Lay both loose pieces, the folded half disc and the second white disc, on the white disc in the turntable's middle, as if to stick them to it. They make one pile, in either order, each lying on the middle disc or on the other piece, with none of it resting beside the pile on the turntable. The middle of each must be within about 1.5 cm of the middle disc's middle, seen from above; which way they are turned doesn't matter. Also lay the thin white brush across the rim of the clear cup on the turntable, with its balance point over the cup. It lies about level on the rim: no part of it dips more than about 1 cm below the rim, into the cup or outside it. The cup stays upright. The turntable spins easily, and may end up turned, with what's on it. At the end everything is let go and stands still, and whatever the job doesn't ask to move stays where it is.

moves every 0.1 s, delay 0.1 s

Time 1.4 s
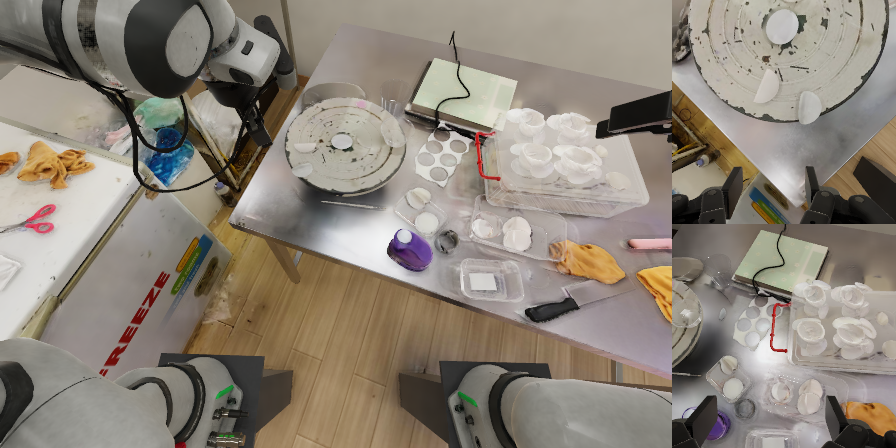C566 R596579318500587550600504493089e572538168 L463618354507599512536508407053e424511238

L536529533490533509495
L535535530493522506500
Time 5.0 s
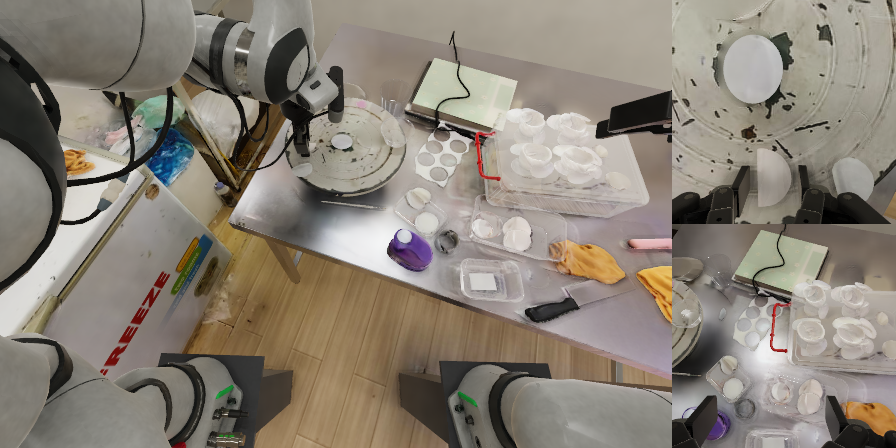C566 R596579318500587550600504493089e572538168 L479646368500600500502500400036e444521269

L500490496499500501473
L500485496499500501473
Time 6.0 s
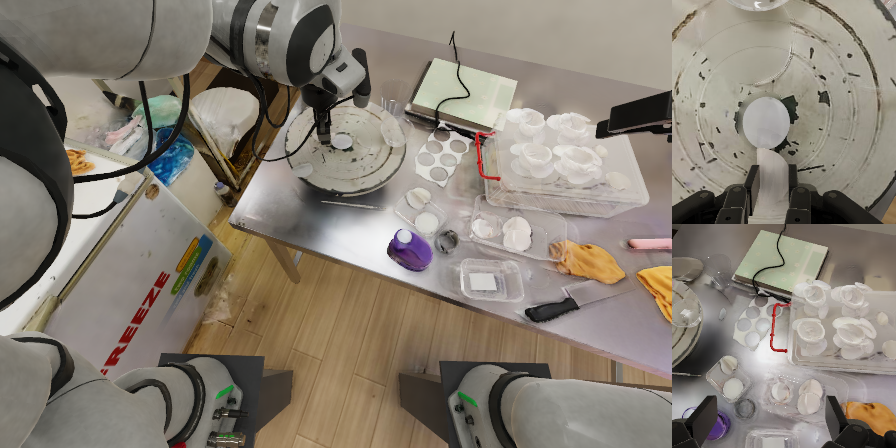C566 R596579318500587550600504493089e572538168 L491639369502600501507501400028e445521268

L527505510498494503490
L515507508498496503490
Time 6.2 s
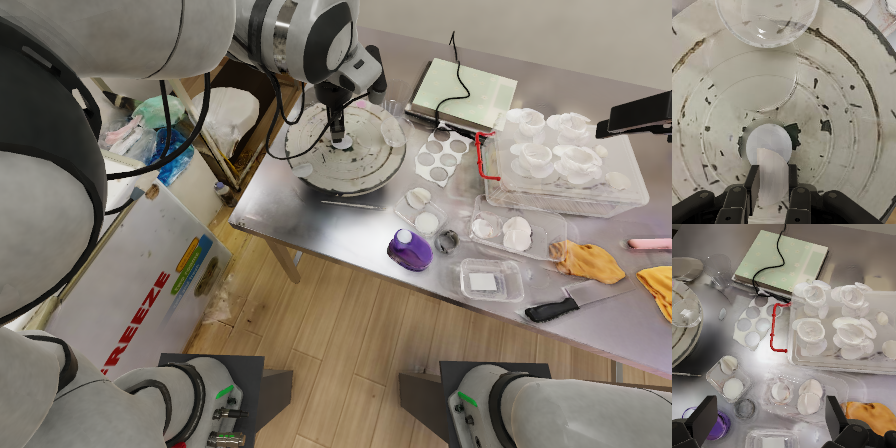C566 R596579318500587550600504493089e572538168 L499639370502600501510501401028e449524270

L507507505499497503490
L502504503499497502490
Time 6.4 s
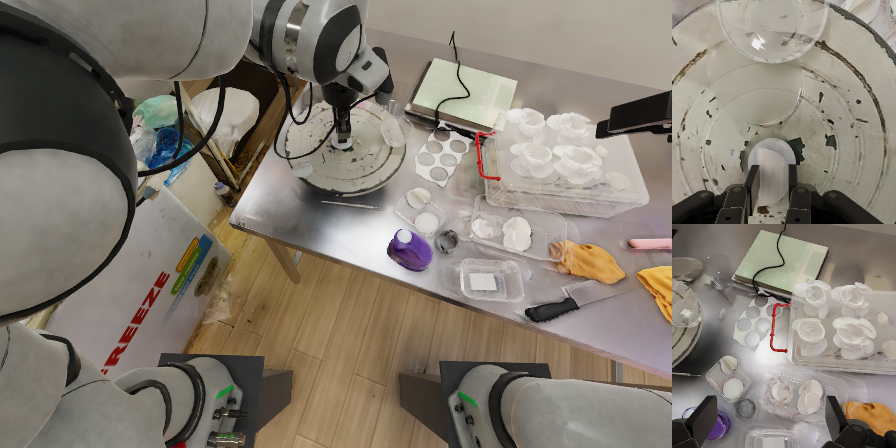C566 R596579318500587550600504493089e572538168 L501641372502600501511501401028e450525272

L501502502499497502490
L502499502499497502490
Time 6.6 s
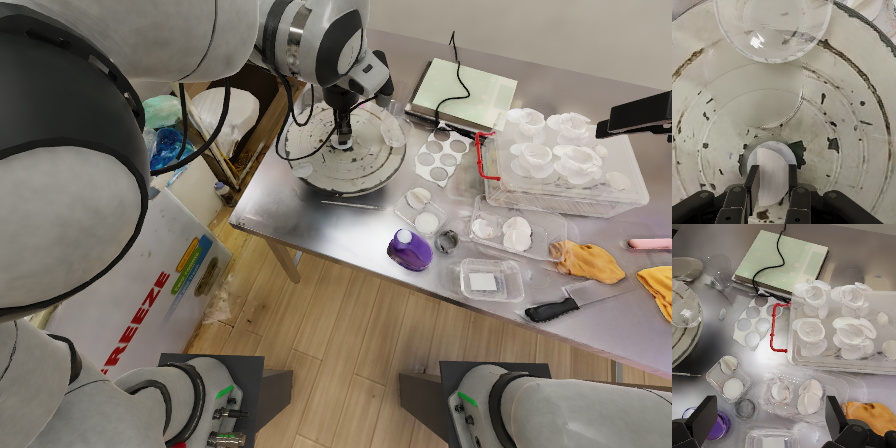C566 R596579318500587550600504493089e572538168 L501642372501600500511500401028e451526273

L502497502500497502490
L502497502500497502490
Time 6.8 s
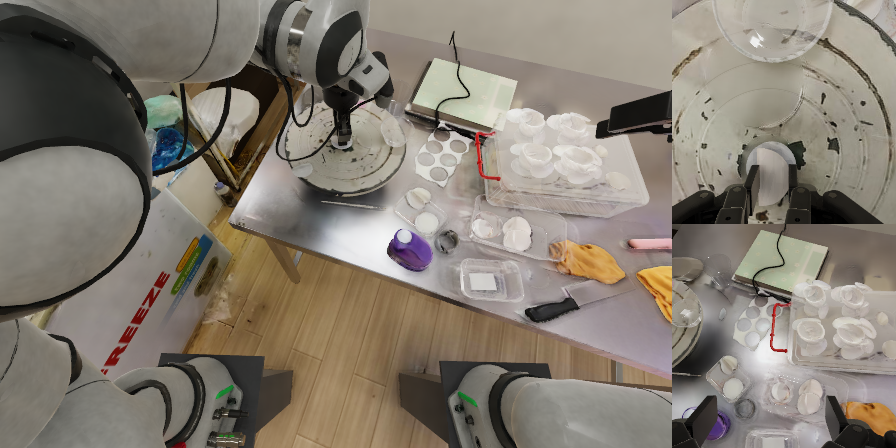C566 R596579318500587550600504493089e572538168 L501642372501600500511500401028e451526273

L502496502
L502496502
L502496502
L501497502
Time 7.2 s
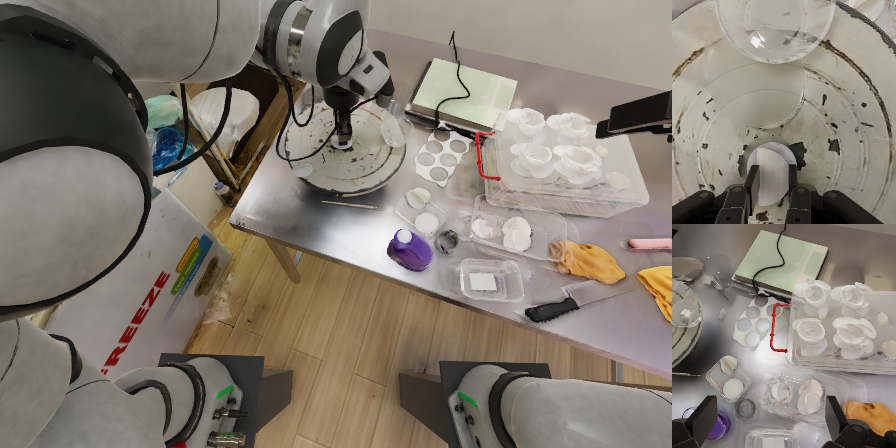C566 R596579318500587550600504493089e572538168 L501642372501600500512500401028e451526273

L500498501
L498500501
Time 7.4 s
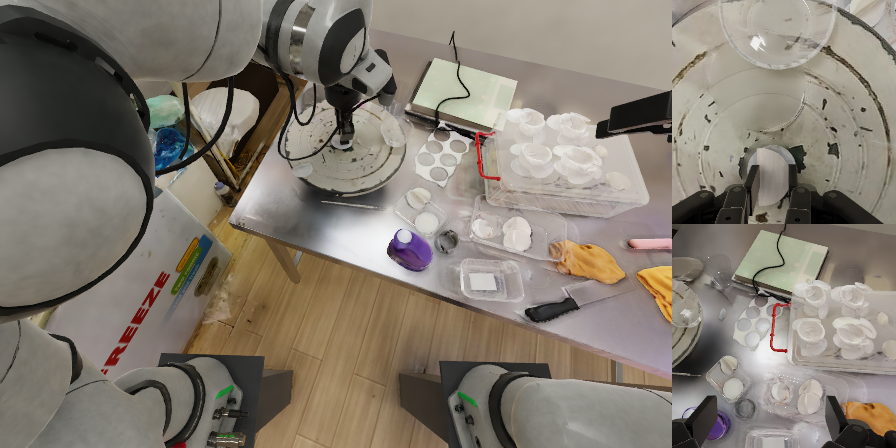C566 R596579318500587550600504493089e572538168 L502642372501600500514500401028e451526273

L496500502
L496500501
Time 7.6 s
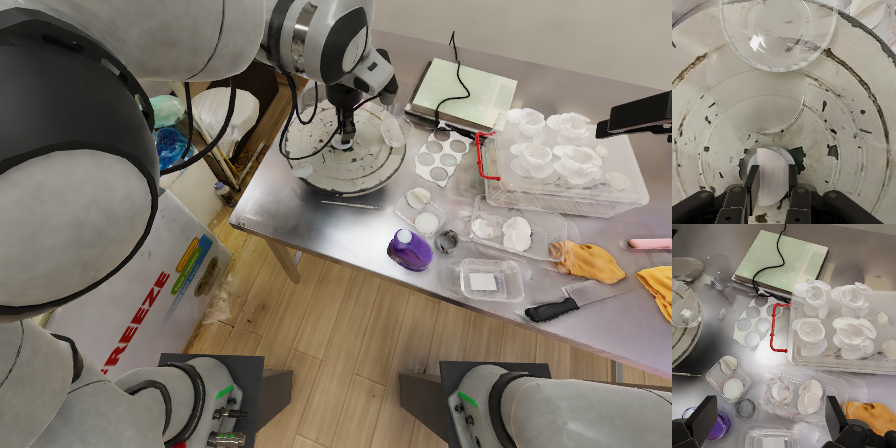C566 R596579318500587550600504493089e572538168 L503642372501600500514500401028e452526273

L496500501
L498500500
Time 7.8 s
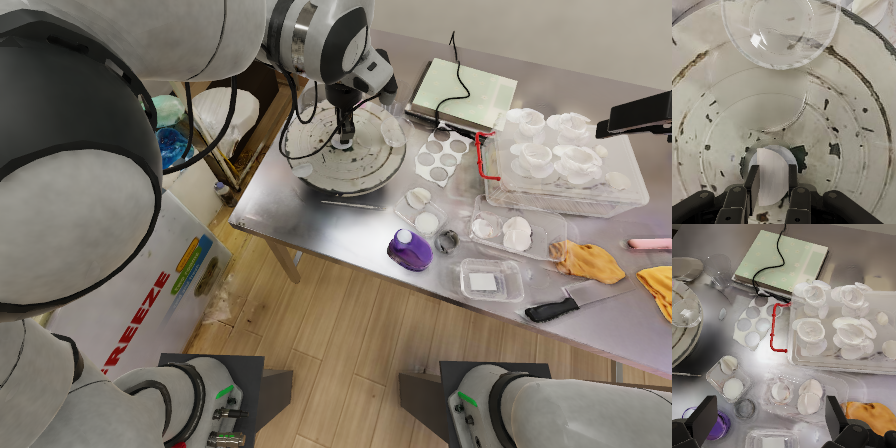C566 R596579318500587550600504493089e572538168 L502642372500600500514500401028e452527274

hold
hold
